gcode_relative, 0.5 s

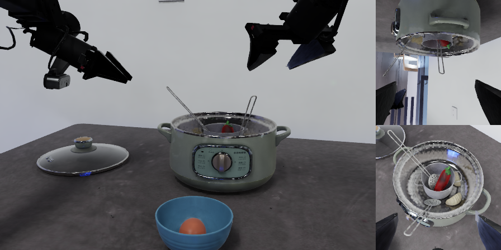R 409 -105 269, 50 50 -71, 70 -72 -1, 90. L 440 203 236, 30 -83 -47, 93 36 -4, 89. Camera -201 -127 306, 93 27 -24, 28 -96 0

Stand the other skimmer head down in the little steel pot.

T1 G91 G1 X0.0 Y0.0 Z0.0 A0.0 B0.0 C0.0 S90.8
T2 G91 G1 X0.8 Y-1.9 Z-0.5 A0.2 B0.2 C0.0 S90.8
